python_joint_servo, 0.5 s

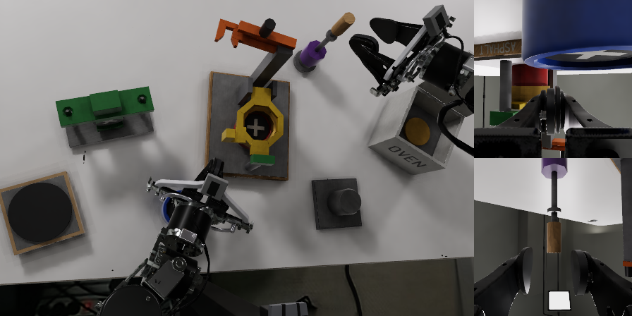R joints 37 43 -45 77 50 26 -19, 440 -146 180, 67 59 -44, -66 75 0, 45. L joints 9 -33 48 99 -22 20 0, 250 70 65, 84 -37 -40, 40 92 0, 0. Camera 145 200 707, 17 -25 -95, -2 -97 25
right.servo_j([0.638, 0.743, -0.786, 1.343, 0.868, 0.447, -0.327])
right.gripper.move(0.045)
left.servo_j([0.152, -0.578, 0.830, 1.735, -0.379, 0.349, -0.002])
left.gripper.move(0.000)

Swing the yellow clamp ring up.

right.gripper.move(0.046)
left.servo_j([0.007, -0.497, 0.828, 1.689, -0.386, 0.324, 0.157])
